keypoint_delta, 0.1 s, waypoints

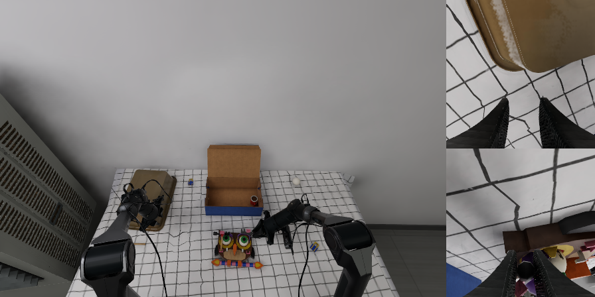R 143 891 345, -63 77 -10, -7 -18 -98, 14. L -272 842 387, 12 98 13, 37 -16 92, 25. Camera 936, 0 73 69, 100 0 0

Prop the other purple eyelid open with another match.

R500500500499499495500501505 L461509482488504492512499494
